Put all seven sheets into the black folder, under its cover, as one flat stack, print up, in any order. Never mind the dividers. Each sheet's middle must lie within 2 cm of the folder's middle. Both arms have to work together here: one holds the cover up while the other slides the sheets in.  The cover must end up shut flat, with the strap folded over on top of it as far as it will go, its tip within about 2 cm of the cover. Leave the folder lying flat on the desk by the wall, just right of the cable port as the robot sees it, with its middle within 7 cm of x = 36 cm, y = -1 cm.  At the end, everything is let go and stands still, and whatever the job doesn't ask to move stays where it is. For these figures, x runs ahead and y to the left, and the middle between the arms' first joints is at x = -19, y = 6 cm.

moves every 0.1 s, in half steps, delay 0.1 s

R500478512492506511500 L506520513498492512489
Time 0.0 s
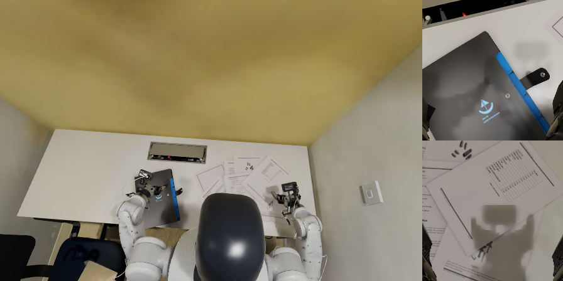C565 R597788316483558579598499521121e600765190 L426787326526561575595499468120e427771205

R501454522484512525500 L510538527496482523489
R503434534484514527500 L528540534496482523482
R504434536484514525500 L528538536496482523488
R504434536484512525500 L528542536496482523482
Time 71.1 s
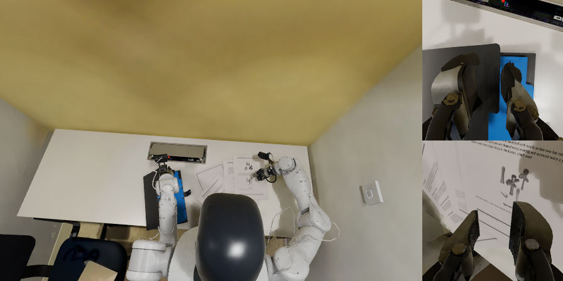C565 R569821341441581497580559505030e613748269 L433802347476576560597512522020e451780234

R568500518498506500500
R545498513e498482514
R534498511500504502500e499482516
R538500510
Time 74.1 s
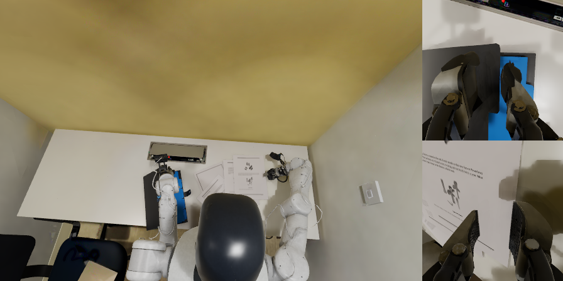C565 R588833346441580501580559500030e594746284 L433802347476576560597512522020e451780234

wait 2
R501506496501500496500
R501510492501500492500
R500512490502500488500
R498508490500502486500e414486532
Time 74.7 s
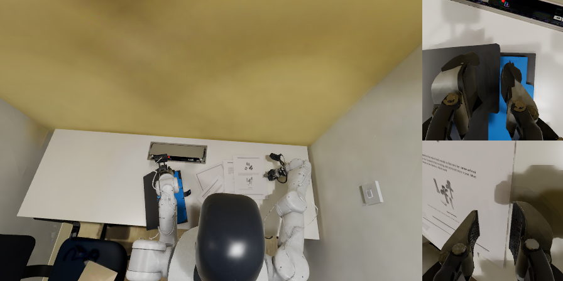C565 R588835345443582501582557501030e588745286 L433802347476576560597512522020e451780234

R501506496501502492500
R502508500
R502510500
R502512500
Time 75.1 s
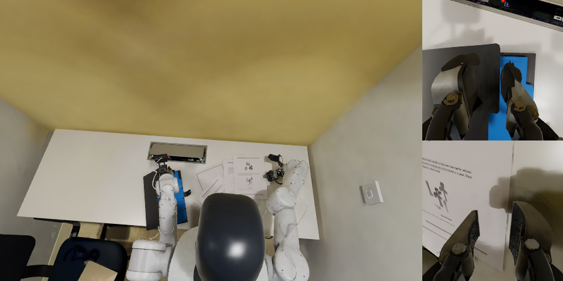C565 R588837345447585502585553501030e579744290 L433802347476576560597512522020e451780234

R502512500500500500492
R500514498500500500492
R497516496498500500483
R495514495498498500488e517506493
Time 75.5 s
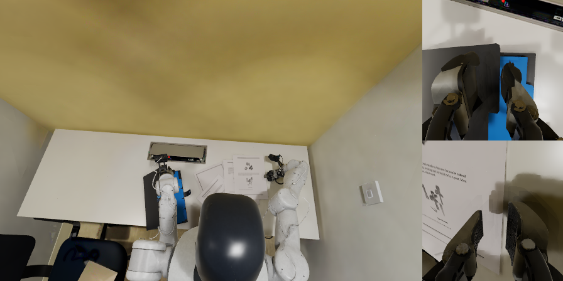C565 R588838345447585503585553501017e582745288 L433802347476576560597512522020e451780234

R497512492498498500490
R495508495
R497506494
R497506494
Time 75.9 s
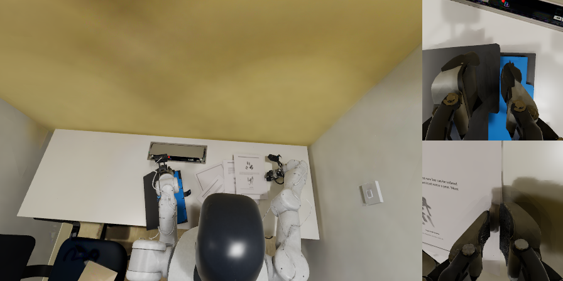C565 R588839345447585502585553502009e583745288 L433802347476576560597512522020e451780234

R497506494
R497494492
R497482492
R498440500
R501406506
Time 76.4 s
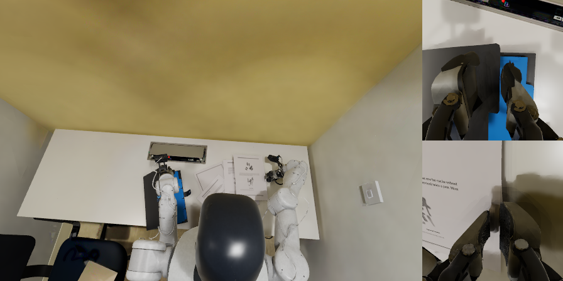C565 R588836343447585500585553502009e579743290 L433802347476576560597512522020e451780234

R500390512
R499390508e464398530
R497390509e479388524
R492386513505504503500
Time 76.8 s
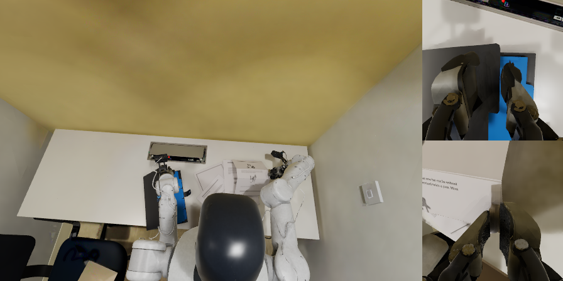C565 R589816343448586500586552501009e570727296 L433802347476576560597512522020e451780234

R494430511
R497474507
hold
hold
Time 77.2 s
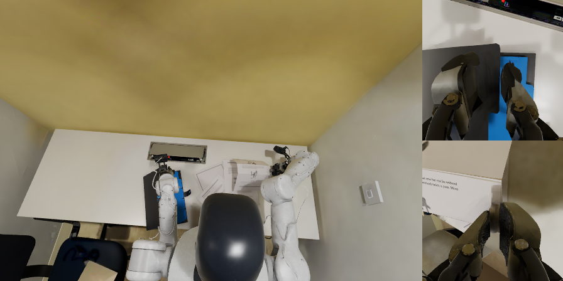C565 R588805345447585502585553501009e568715298 L433802347476576560597512522020e451780234

hold
hold
R498500502e504498499
R499500506e508502499
R498502514e512508500
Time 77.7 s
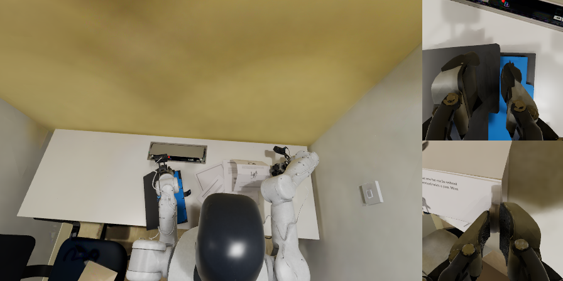C565 R588805344447585502585553501009e568715298 L433802347476576560597512522020e451780234

R499504520e516512499
R498508525e520518499
R496510529e522520497
R493510532e526524496
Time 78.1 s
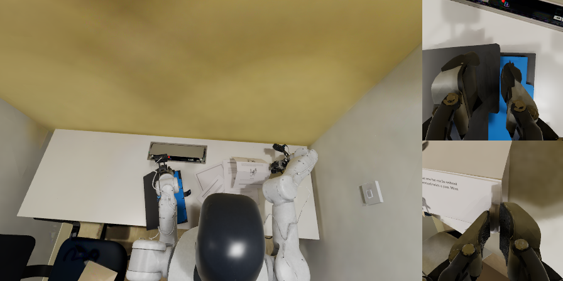C565 R587806350447585502585553501009e571718298 L433802347476576560597512522020e451780234

R491510534e528526496
R490510536e531528493
R488510536e535530492
R485508535e537532490
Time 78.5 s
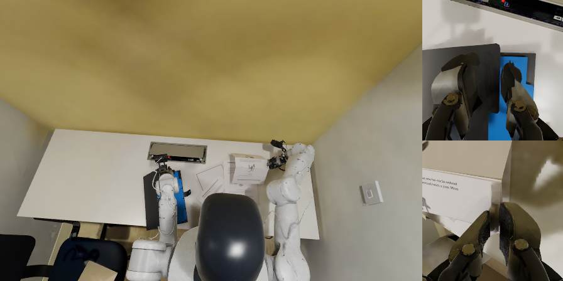C565 R585807356447585502585553501009e576722297 L433802347476576560597512522020e451780234

R483508531e537534488
R480508527e538534486
R477508524e540534484
R475506520e540534482
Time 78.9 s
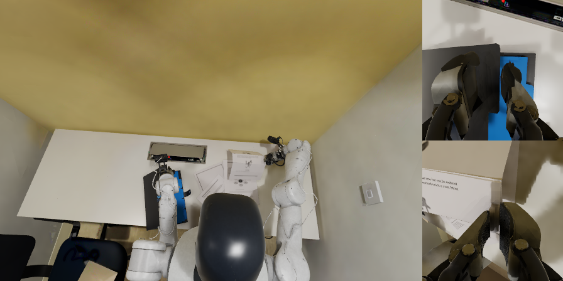C565 R580808363447585502585553500009e583728294 L433802347476576560597512522020e451780234

R474504514502498500500e537532480
R469502507e539532478
R466498501e552540468
R461494496502498498500e578552453
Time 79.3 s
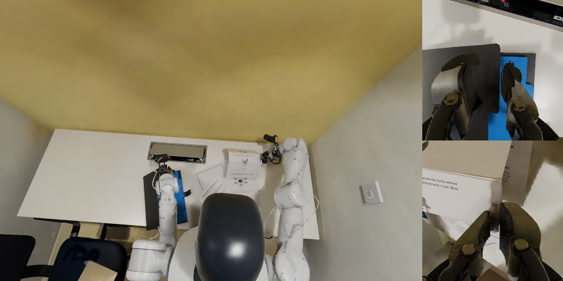C565 R575809365447585502585553502009e583728294 L433802347476576560597512522020e451780234

R460490490e628580429
R443484487501500504500e671620404
R429482477501498506500e689656387
R412476467501494508500e690690373
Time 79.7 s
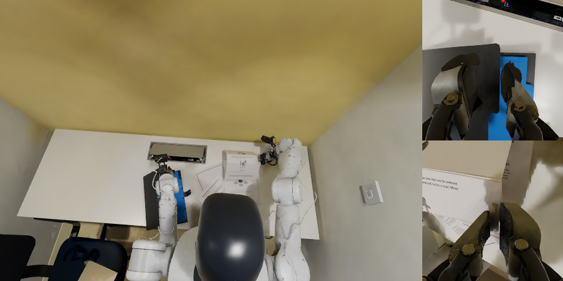C565 R574810362452588501588548499009e582717296 L433802347476576560597512522020e451780234

R396468460503490508500e687722361
R388458457507488507500e673750353
R384448458511486506500e654770350
R389438463517484503500e628782352
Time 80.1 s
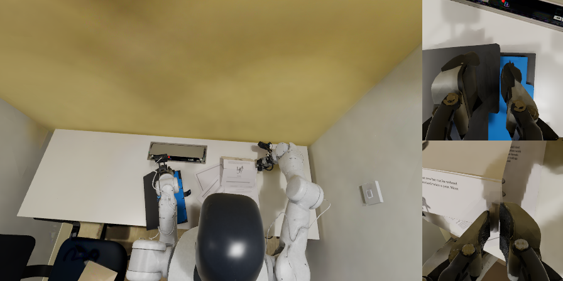C565 R568812352452588495588548496009e594712292 L433802347476576560597512522020e451780234

R403428473521488503500e597782357
R424424480524492500500e568764366
R447424484524498498500e541736378
R464436479520504499500e522702393
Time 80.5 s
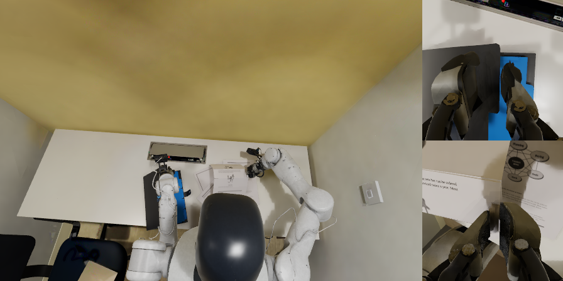C565 R553807342453588490588547505008e610723282 L433802347476576560597512522020e451780234

R468466465514504502500e506674410
R479492443510504496500e502662413
R476490435509504494500e506662410
R471488430509502494500e508662408
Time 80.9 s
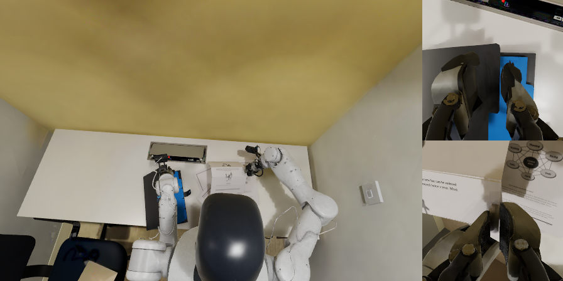C565 R551803342451587492587549505008e613727279 L433802347476576560597512522020e451780234

R468488426509502494500e508662408
R468486426509502494500e508662408
R468486426509502494500e508662408
R468486426509502494500e508662408
R468486426509502494500e508662408
R468486426509502494500e508662408
R468486426509502494500e508662408
R468486426509502494500e508660408
R468486426509502494500e508662408
R468486426509502494500e508660408
R468486426509502494500e508662408
R468486426509502494500e508660408
R468486426509502494500e508662408
R468486426509502494500e508662408
R468486426509502494500e508660408
R500500500500500500500e497472509
Re495444517
R504498501e487430522
R504498501e479426524
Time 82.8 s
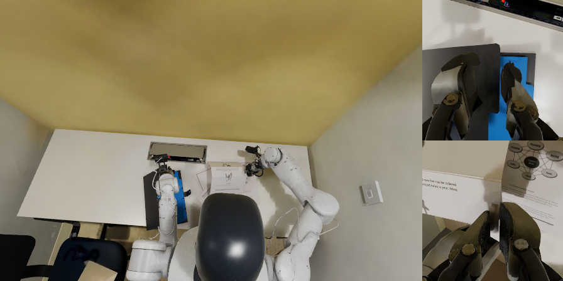C565 R550804342451587491587550505008e612720281 L433802347476576560597512522020e451780234

R505496505e472422525
R504492514e464420526
R506490513e455418525
R508492511e446416527
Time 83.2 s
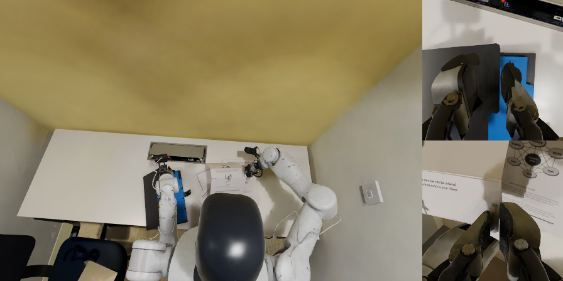C565 R550804341451587490587549506008e608711285 L433802347476576560597512522020e451780234

R510494511e434412531
R512496510e420412531
R516494514504506497500e408412531
R521492517506506497500e397416530
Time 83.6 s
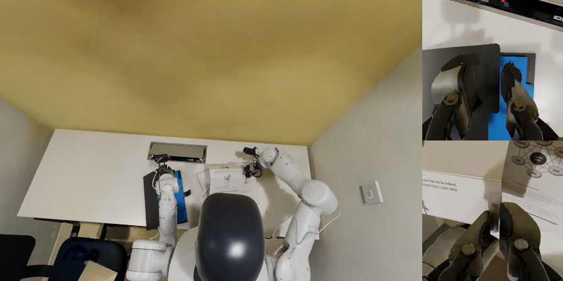C565 R548805340450586489586551507008e602704288 L433802347476576560597512522020e451780234

R526490522506508497500e387420530
R529488528508510497500e377424528
R534484533509510494500e366432525
R537482539511510494500e387442518
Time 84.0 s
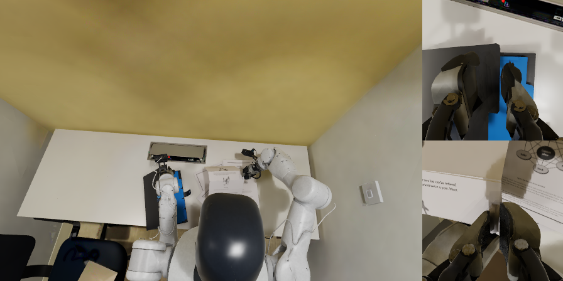C565 R546806337450585485585552507008e592698292 L433802347476576560597512522020e451780234

R539478544513512494500e411452512
R540476548515512494500
R538476549515512494500
R531474544514512498500e465472499
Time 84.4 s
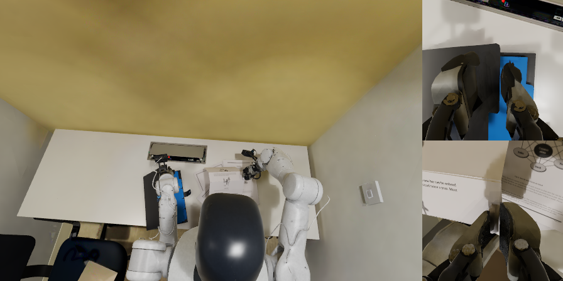C565 R547807337451586485586550507008e583695294 L433802347476576560597512522020e451780234

R529476540512512498500e465474499
R533478541512510496500
R531476544514512496500
R529476544514512498500
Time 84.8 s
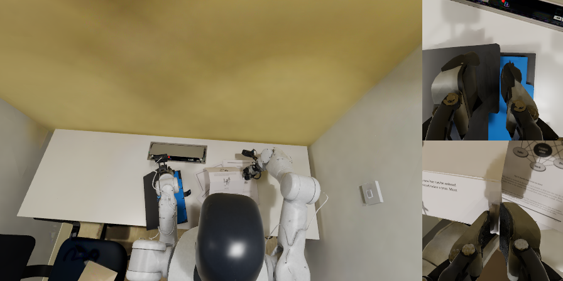C565 R548806338451586486586551506008e581694294 L433802347476576560597512522020e451780234

R525482528508508497500
R521492517504506497500
R514496512
R509498507
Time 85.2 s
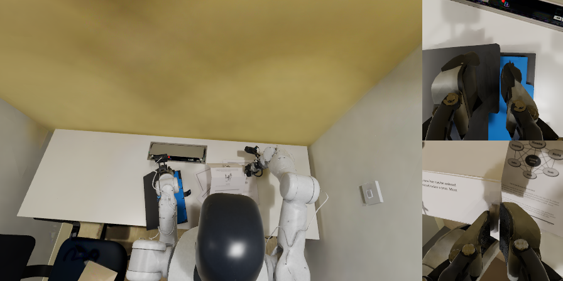C565 R550804342451587491587549505008e580692294 L433802347476576560597512522020e451780234

R505498503
hold
hold
hold
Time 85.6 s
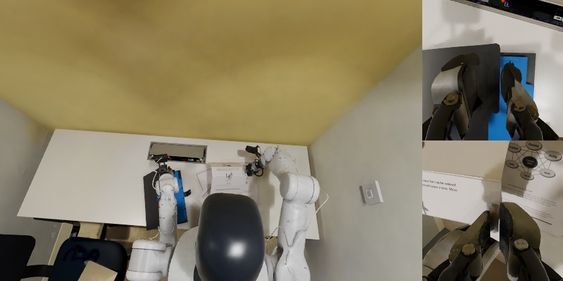C565 R551803342451587492587549505008e579692294 L433802347476576560597512522020e451780234

hold
R504502501e500500500
R517506507500506498500e500506502
R537510516498514498500e499512504
R556514521497518496500e499522506
R575518527497520494500e501528508
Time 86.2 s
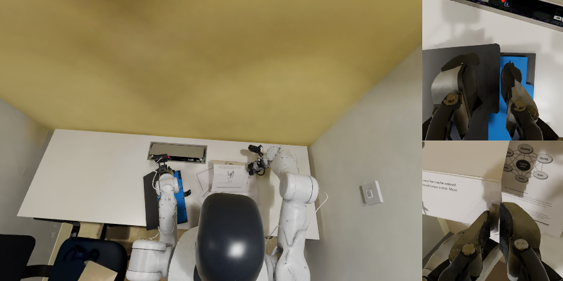C565 R557805346451587495587549498008e579694294 L433802347476576560597512522020e451780234

R584518531497522496500e501536508
R593516536499522496500e502542510
R595512538501520494500e501544508
R591508538503516493500e501546508
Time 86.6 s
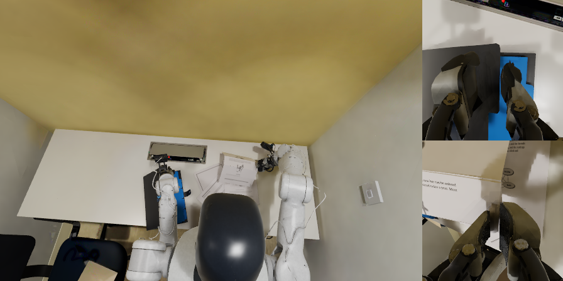C565 R573807353452588503586548484008e579701296 L433802347476576560597512522020e451780234

R581504536505512493500e501548506
R568502532505506495500e499550504
R551498528505500495500e500552502
R536500523505494495500e500552500
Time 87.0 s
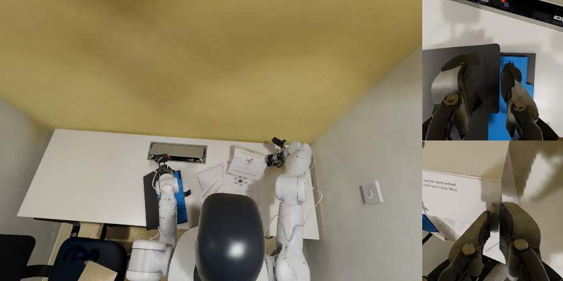C565 R585806360454588509586547480008e579710297 L433802347476576560597512522020e451780234

R517502518504490497500e500552498
R503508508502486498500e502552498
R490512500500482500500e503548495
R481514493498482502500e505544493
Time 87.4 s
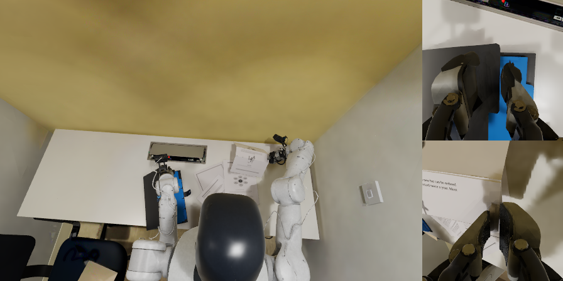C565 R586805364452587509587549490008e579720297 L433802347476576560597512522020e451780234

R476516488496482503500e503538493
R477516485494484501500e503530493
R484514486496488501500e501522496
R490510489498494500500e498512498
